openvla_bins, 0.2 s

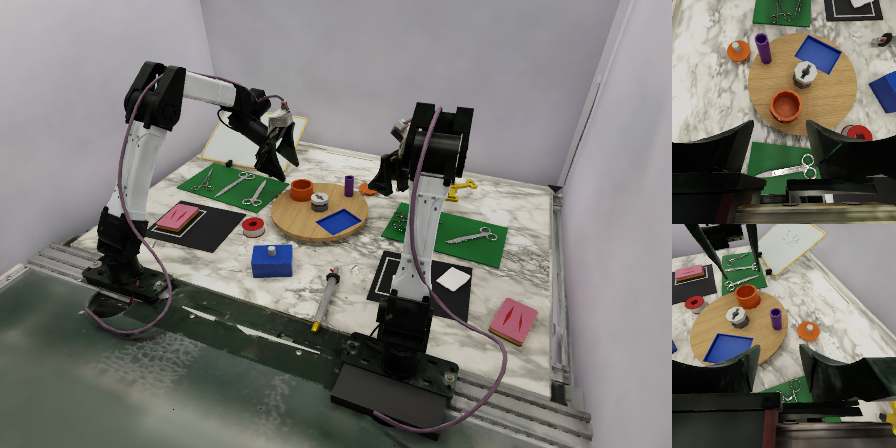R 114 -116 1103, -73 -20 66, 66 -43 61, 66. L -128 -154 1171, 81 58 7, -33 56 -75, 87. Camera 673, 0 -80 -59

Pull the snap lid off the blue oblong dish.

124 130 114 125 129 126 192 128 128 128 128 128 128 255
